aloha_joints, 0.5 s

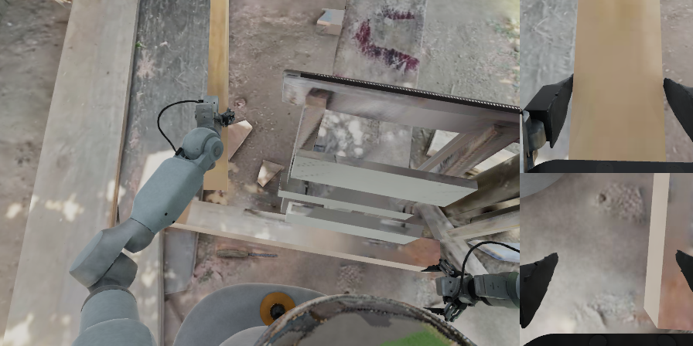R joints -102 -26 4 106 29 20 -16, 199 -386 267, 0 41 -91, 100 -1 0, 92. L joints 28 -62 10 -71 -60 26 -32, 708 249 270, 77 6 -64, 8 -100 0, 71. Camera 125 52 1233, 36 3 -93, 9 -100 0
[0.485, -1.081, 0.179, -1.244, -1.040, 0.459, -0.550, 0.77, -1.785, -0.448, 0.063, 1.848, 0.503, 0.348, -0.282, 0.99]

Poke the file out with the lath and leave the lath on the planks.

[0.527, -0.922, 0.175, -1.364, -1.203, 0.515, -0.586, 0.33, -1.785, -0.448, 0.063, 1.848, 0.503, 0.348, -0.282, 1.00]
